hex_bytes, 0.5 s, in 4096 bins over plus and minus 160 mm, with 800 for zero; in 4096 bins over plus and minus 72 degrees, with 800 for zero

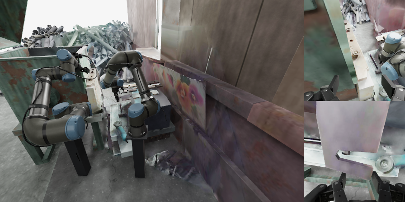R -407 755 1391, 1 100 2, 42 1 -91, 57. L -584 336 1110, -12 59 80, 99 10 7, 87. Camera 742, 0 48 88, 100 0 0

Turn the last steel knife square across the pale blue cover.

8847F87F48008008005A9800800800800800800011
